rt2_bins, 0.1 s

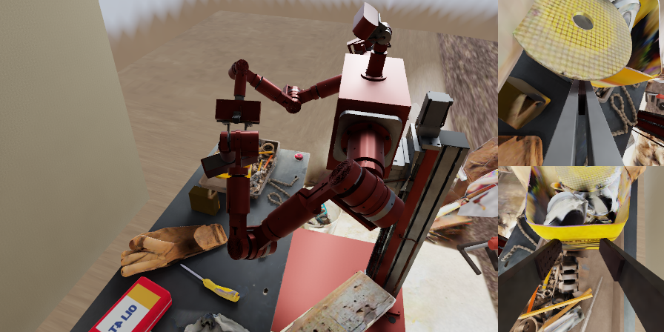R 415 -39 134, -11 67 -74, 99 16 0, 51. L 383 93 123, 13 -56 -82, -84 -50 20, 0. Camera 86 934 865, 21 -75 -63, -96 -27 -1

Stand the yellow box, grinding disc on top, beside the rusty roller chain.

0 124 130 128 130 127 124 120 126 130 128 127 127 118 255
